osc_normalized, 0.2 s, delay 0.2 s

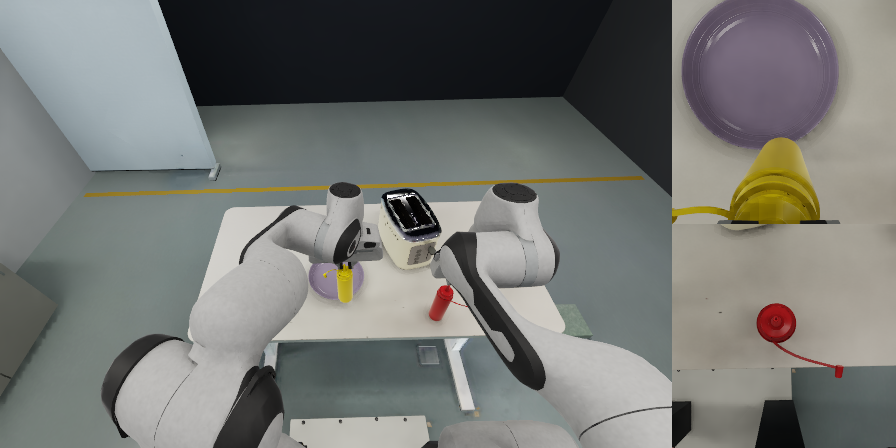R 328 -246 313, 1 -3 -100, 0 -100 3, 78. L 437 50 223, 0 -1 -100, 4 -100 1, 16. Camera -83 61 961, 68 2 -74, 0 -100 -2

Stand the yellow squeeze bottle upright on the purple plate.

[0.000, 0.000, 0.000, 0.000, 0.000, 0.000, -1.00, 0.103, 0.032, -0.016, 0.002, -0.002, 0.128, 1.00]
